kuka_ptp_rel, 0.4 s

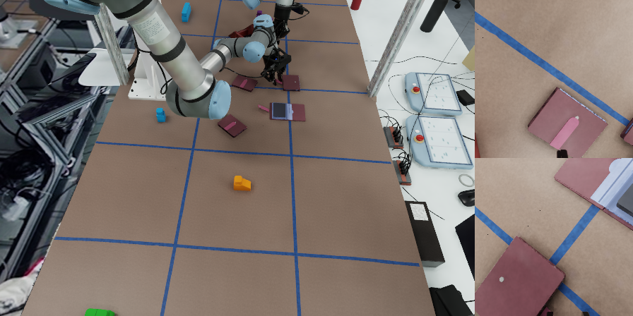R joints 29 -36 69 -76 93 123, 543 6 32, 30 1 -96, -77 -60 -24, 31. L joints -48 -123 -86 -108 -132 -95, 539 208 105, -6 -23 -97, 55 -82 16, 0. Camera 407 -1153 1001, -2 59 -81, 100 6 1

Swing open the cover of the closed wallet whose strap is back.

R: PTP_REL {A1 -1.74, A2 -1.38, A3 0.49, A4 3.08, A5 -7.96, A6 14.25}
R: GRIP(31.4)
L: PTP_REL {A1 0.99, A2 2.19, A3 -3.80, A4 2.12, A5 1.98, A6 -0.60}
